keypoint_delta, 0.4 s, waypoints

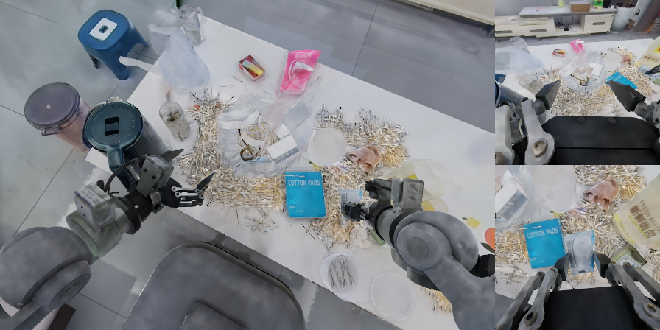R 280 651 94, 3 95 32, 100 0 -7, 49. L -107 497 164, 51 55 67, 80 -1 -60, 88. Camera 753, 0 95 30, 100 0 0

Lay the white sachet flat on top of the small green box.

R505495496585499501490500483
